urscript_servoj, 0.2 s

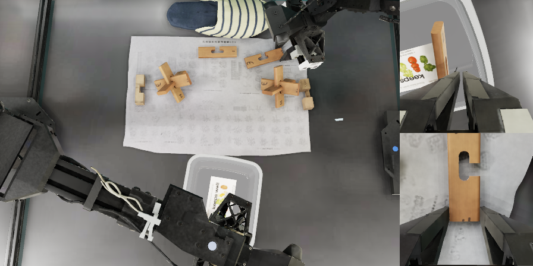R joints -47 16 29 32 40 -89, 234 -151 16, -11 36 -93, 95 31 1, 27. L joints -21 33 -26 0 85 2, -185 -4 122, 1 3 -100, -92 39 0, 2. Camera -141 14 790, 22 3 -98, 3 -100 -2
servoj([-0.8198, 0.2726, 0.5118, 0.5561, 0.6896, -1.5451]) # right
rq_move(141) # right
servoj([-0.3746, 0.5827, -0.4561, -0.0077, 1.4800, 0.0328]) # left
rq_move(248) # left

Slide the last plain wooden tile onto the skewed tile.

rq_move(255) # right
servoj([-0.3809, 0.5559, -0.4181, -0.0076, 1.4523, 0.0288]) # left
rq_move(249) # left
